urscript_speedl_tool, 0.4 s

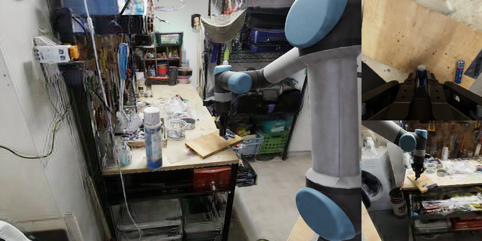R 193 479 856, 5 99 -12, 57 7 82, 13. Camera 560, -1 44 90, 100 1 0

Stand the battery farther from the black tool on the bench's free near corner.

speedl(in_tool([-0.031, -0.036, 0.003, 0.03, 0.50, -0.13]), a=5)
rq_move(255)
